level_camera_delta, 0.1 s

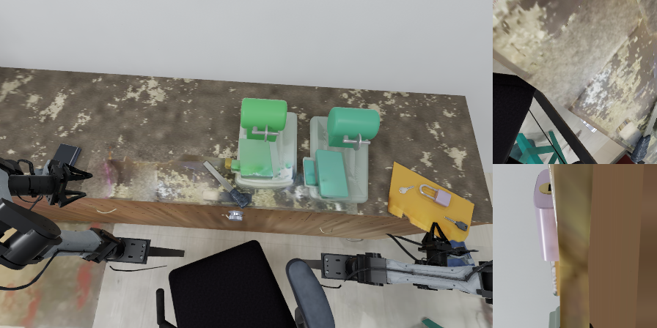R 664 942 104, 22 5 97, -2 100 -4, 4. L -511 799 217, 60 77 22, 46 -55 69, 70. Camera 950, 0 94 34, 100 0 0

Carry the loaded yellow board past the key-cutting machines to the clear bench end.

R500500500500500500496 L500500500500500500499
